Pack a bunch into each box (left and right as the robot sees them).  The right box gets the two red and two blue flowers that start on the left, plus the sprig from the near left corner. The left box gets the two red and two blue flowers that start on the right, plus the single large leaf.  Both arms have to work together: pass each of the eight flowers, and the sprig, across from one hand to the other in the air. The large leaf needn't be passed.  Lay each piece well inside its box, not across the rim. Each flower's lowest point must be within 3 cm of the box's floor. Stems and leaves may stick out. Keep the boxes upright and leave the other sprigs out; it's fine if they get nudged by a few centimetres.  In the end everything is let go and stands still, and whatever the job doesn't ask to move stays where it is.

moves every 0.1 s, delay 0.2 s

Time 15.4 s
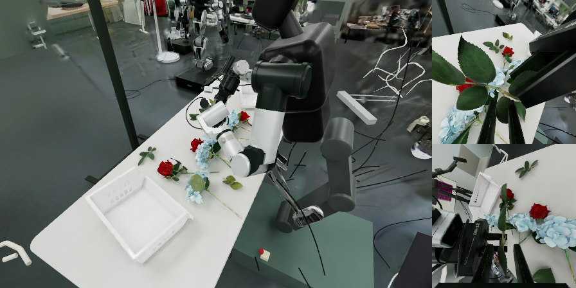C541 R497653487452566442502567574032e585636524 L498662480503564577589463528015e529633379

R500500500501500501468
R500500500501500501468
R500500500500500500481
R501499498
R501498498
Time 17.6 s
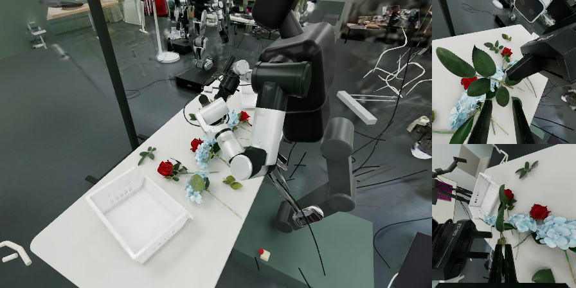C541 R497653487452566442502567575002e585636524 L498652471504564577588462528031e528630373

L501500498
L501499499
hold
hold
hold
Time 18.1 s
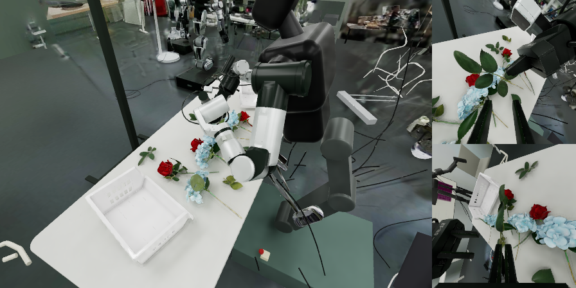C541 R497653487452566443502566575002e585636524 L497648468503564577589463528031e528628369

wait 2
R505504511503501499498e505499504
R517513538511503497498e516497515
R534522574521507493498e531493527
R551522599529510490498e543487535
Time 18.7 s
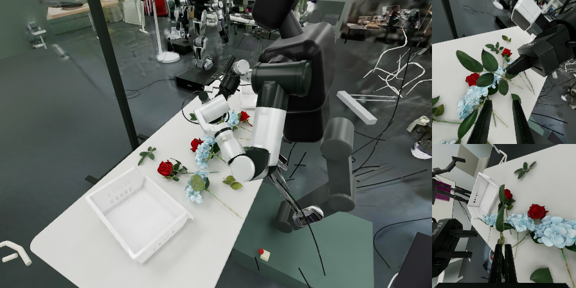C541 R499654491452569446503563577002e588635526 L497648467503564577589463528031e528628369

R564514610533510488498e549479539
R570502607535508487498e549473538
R567490594533507487498e544470533
R555484570526505489498e534473525
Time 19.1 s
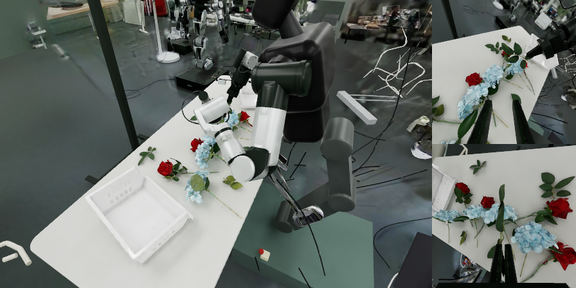C541 R520660530458590485520525595002e603629538 L497648467503564577589463528031e528628369

R535487542517503493498e521481515
R515494517507501497498e509492506
R504499504
hold
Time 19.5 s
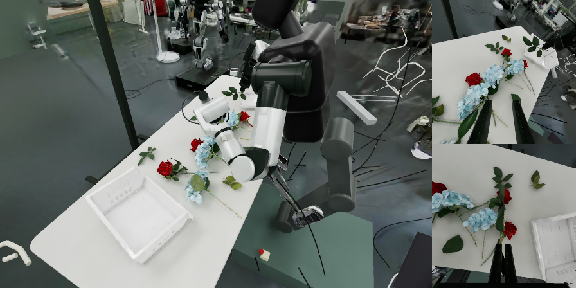C541 R538655554470594516526492596002e615620548 L497648467503564577589463528031e528628369

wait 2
R510506514503504496498e504497501
R537521548510513487498e515489505
R574532586519522477498e527479508
R608528606526525469498e534471509
